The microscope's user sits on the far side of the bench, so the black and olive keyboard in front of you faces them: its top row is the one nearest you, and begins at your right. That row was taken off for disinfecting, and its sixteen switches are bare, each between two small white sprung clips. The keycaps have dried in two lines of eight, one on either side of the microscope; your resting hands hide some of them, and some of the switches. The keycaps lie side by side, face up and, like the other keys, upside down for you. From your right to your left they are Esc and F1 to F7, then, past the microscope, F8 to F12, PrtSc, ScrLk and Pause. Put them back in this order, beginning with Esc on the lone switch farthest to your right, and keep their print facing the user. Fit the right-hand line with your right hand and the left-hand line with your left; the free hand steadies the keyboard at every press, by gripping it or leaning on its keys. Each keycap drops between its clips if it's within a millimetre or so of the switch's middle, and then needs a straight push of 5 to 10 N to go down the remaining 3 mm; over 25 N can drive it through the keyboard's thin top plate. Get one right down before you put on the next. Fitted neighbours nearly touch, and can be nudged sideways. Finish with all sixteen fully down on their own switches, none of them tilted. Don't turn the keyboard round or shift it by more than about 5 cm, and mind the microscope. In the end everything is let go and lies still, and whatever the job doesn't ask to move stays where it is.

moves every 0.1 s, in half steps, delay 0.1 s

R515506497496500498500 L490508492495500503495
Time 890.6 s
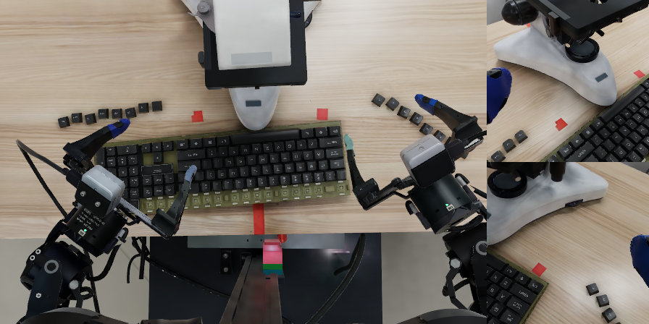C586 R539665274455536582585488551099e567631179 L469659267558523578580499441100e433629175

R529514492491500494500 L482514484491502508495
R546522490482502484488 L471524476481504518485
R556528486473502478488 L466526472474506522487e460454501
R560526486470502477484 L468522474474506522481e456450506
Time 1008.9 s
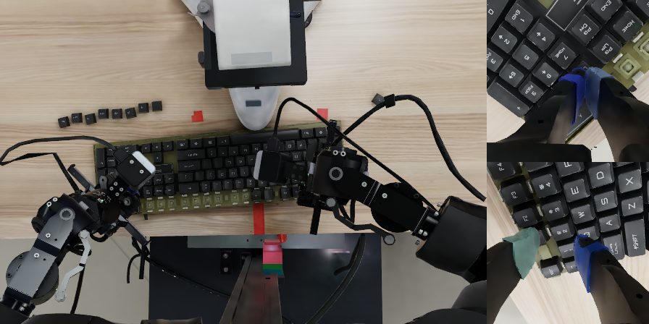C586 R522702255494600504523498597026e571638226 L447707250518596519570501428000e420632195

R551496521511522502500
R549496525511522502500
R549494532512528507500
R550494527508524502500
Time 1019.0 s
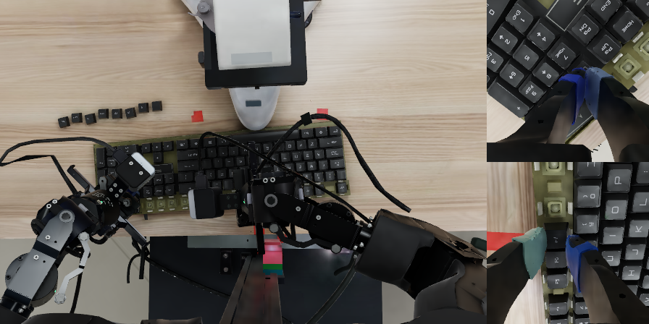C586 R493706247478598501492497600015e554648225 L447707250519596520570501428000e420631195

R498500501500500500505e501496509 L495506489
L495506489
R501502497 L495506489
L495506489
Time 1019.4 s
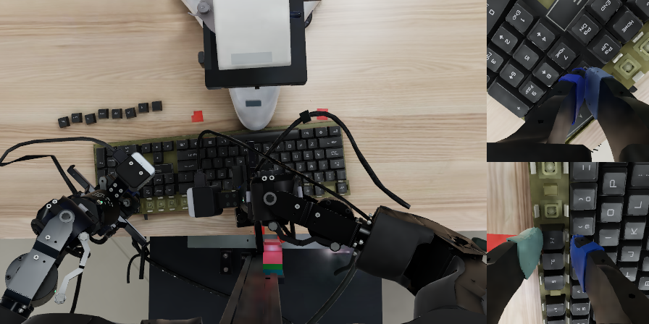C586 R493706248478597501492497600021e553648226 L447707250519596520570501428000e420631195

L495506489
L495506489
R502496499 L496506491
R500492500 L498504494
R500488500 L498502497
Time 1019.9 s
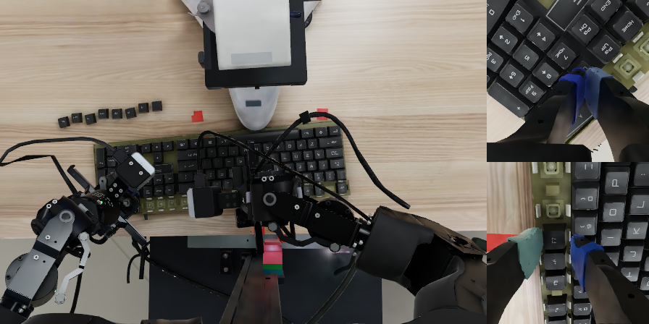C586 R493706247478598501492498600021e554648226 L447707250519596520570501428000e420631195

R499484503 L500500500
R501486504
R502492506
R502496506
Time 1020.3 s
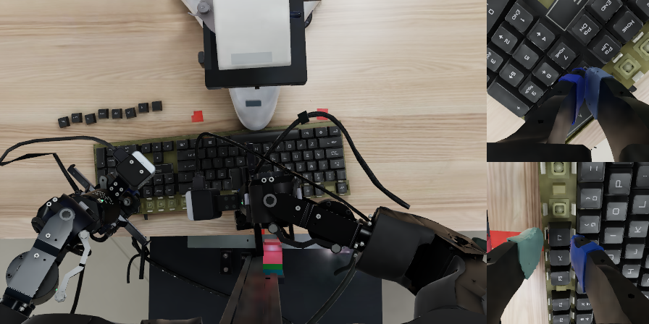C586 R492704246478598500492498600021e554648226 L447707250519596519570501428000e420632195

R502496506
R502496506
R501498504
hold
hold
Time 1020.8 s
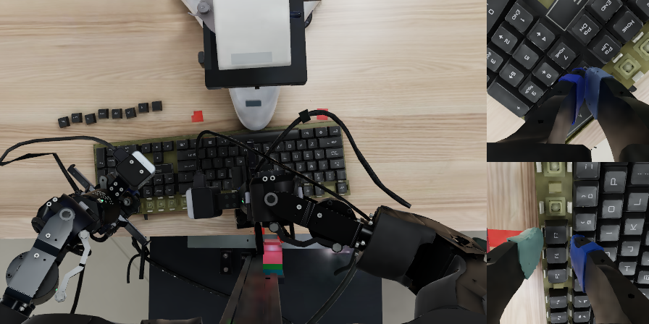C586 R493704247478598501492497600021e553648226 L447707250519596519570501428000e420632195

hold
R499502498498502489480 L498502497
R501502497494502477480 L498504494
R492500496490502475492 L497504492
R492502496490502475500 L496506491
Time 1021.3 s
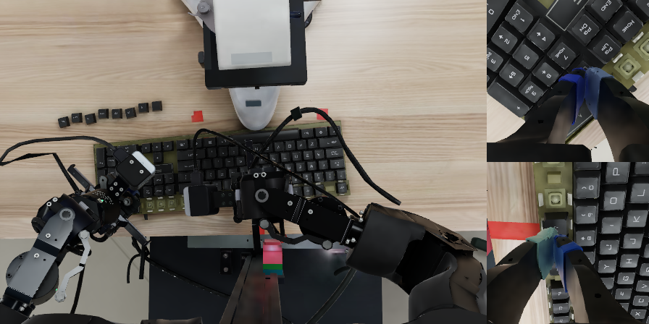C586 R494704247490599498494502600000e549648228 L447707250519596519570501428000e420631195

R495506496493500483500 L495506489
R493506497495496493500 L495506489
R497506495495494496500e493492522 L497506488
R497506495493492497500e494492523 L497506488
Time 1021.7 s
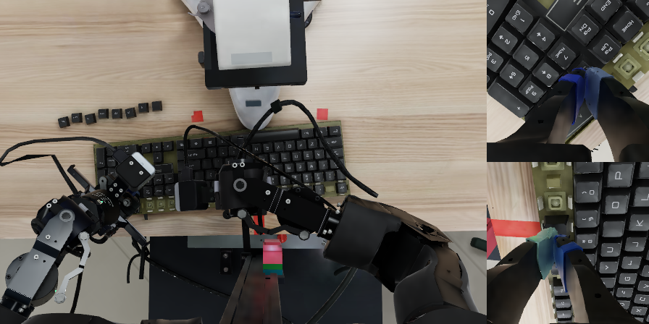C586 R493705247498600494494506600000e544648230 L447707250519596520570501428000e420631195

R499508498498494497500 L495506489
R502510496 L495506489
R500508490 L495506489
R502510489 L495506489
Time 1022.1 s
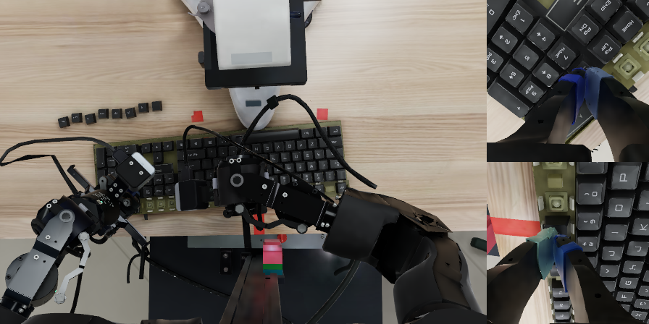C586 R494706247499600492493508599000e544647232 L447707250519596520570501428000e420631195

R503510491 L495506489
R508512490 L495506489
R508510490 L495506489
R510510490 L495506489
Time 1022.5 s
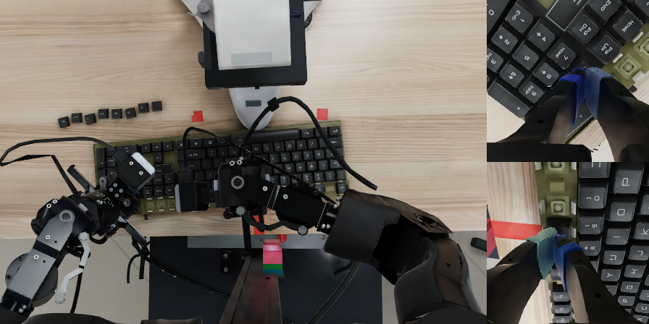C586 R493706246498600492492508599000e545648232 L447707250519596520570501428000e420631195

R510510490 L495506489
R510510490 L495506489
R505506494 L496506491
R501504494 L498504494
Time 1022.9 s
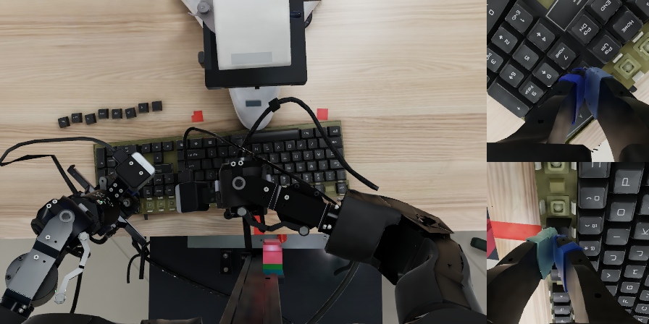C586 R493706246497600492492507599000e545648232 L447707250519596520570501428000e420631195

R498502497 L499502498
R496500501 L500500500
hold
hold
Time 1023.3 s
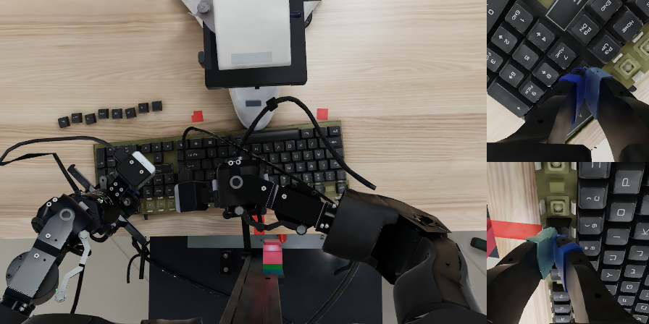C586 R493706247499600492492508599000e544648232 L447707250519596519570501428000e420632195

R498502497
R498502497
R499502496
hold
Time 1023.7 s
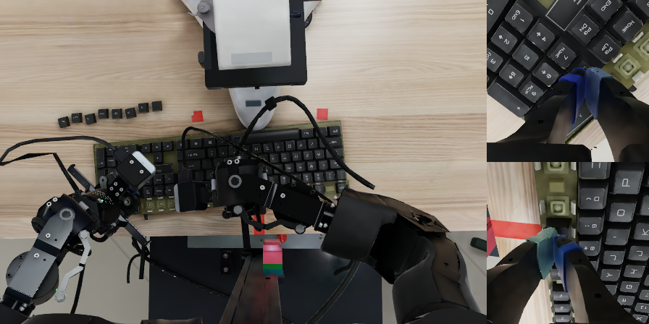C586 R493706247499600492492508599000e544647232 L447707250519596519570501428000e420631195

hold
R507490503 L500484500
R512480504 L499468503
R531480510501510502500 L505464533507508503526
R542486520503522505500 L513462576516514506526
R545492520505528507500 L518472594519516506519
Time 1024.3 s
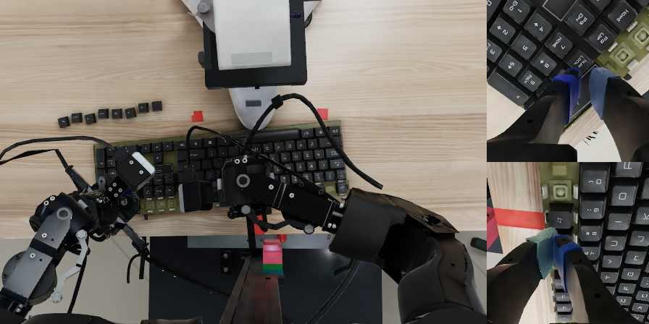C586 R498704248499600493497507600000e548647231 L446704253514597517568503426023e420632197

R534494511505528507500 L523484591518520505500
R528496510505526507500 L518490587516518506500
R530496511505524507500e538490491 L511494584517518508500
R533496514506526505500e540488492 L511494587516518506500
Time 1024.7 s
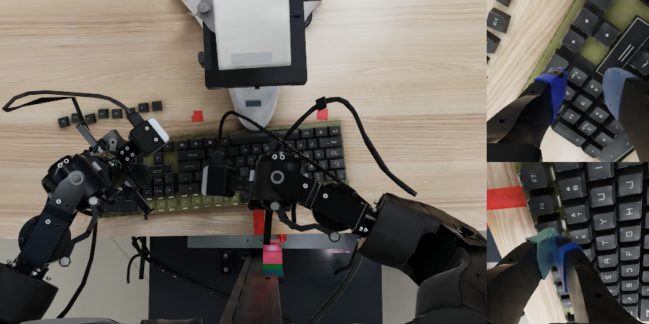C586 R503704250493600496512505599000e555646229 L450702266513596524558512420026e423638205

R532496512506526505500 L511496587516518506500
R519496506502514503500 L507492560512510504500
R524496508502518503500 L511492555508506502500e503498544
R532496515506528505500 L513496569508508502500e508498558
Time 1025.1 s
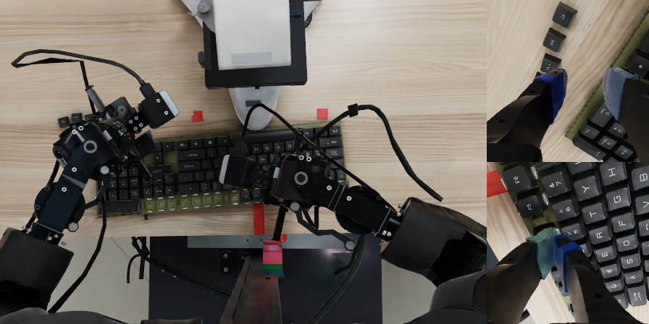C586 R508703252490599500525503597000e561644227 L451703279510595528549520415026e426641215

R535498512505524504500 L510492568510506500500
R534496511506526505500 L511500538503512498500
R537494516508532509500 L516512513496520498500
R548496518507538507500 L513508508498514497500
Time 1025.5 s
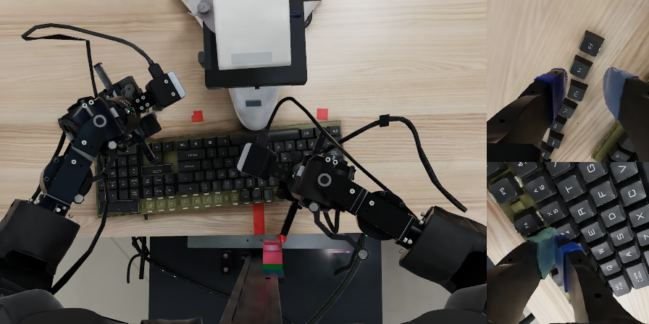C586 R513703254486599506541501591000e566642223 L453704286511595528543521412026e427641222

R548498518506538508500 L508496512502504496500e487484516
R545496516506536508500 L502492511e481480515
R543496514506532505500 L498490511
R531496510505524504500 L500490510
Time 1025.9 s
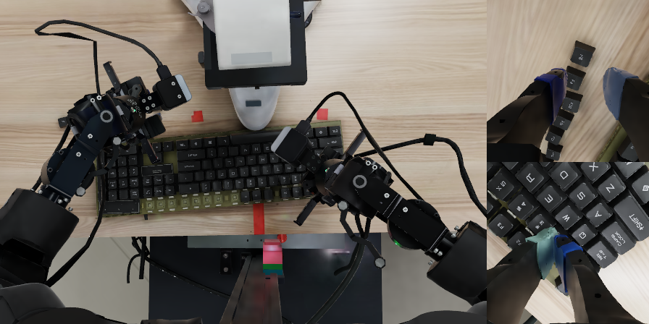C586 R522703257483598514562499578000e572639218 L455706286512596526539519410026e427639225

R524498508502514503500 L501490509
R520498508501508502500 L501490509
R523500509503506501500 L499494506
R520500508 L501496504e488486511
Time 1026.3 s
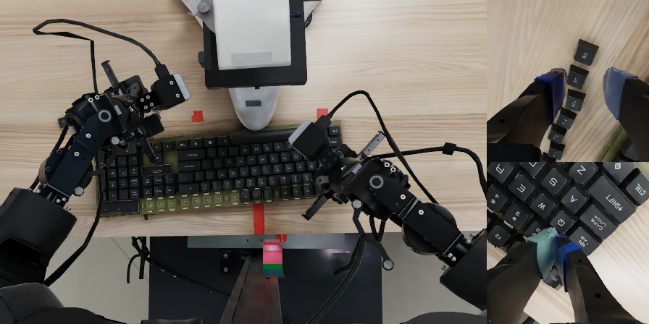C586 R526703259482597518569499573000e575638215 L454706287512596527539520410026e426639226

R522500504500506500500 L501496504e486484512
R519500506500506500500
R519500506 L504502495
R515500504 L502502496
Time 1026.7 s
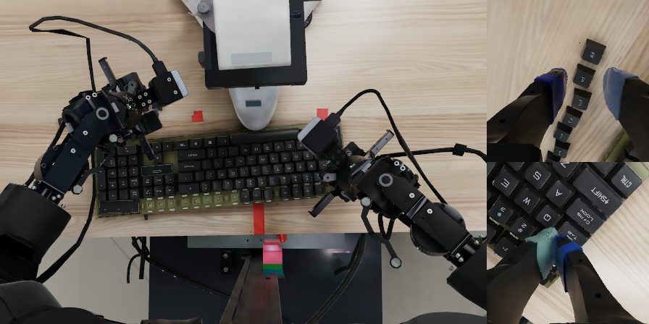C586 R528704260482596519570500571000e576636215 L454705288513595528540521411026e425637227

R511498502
R506498501
R504496502
R504496502
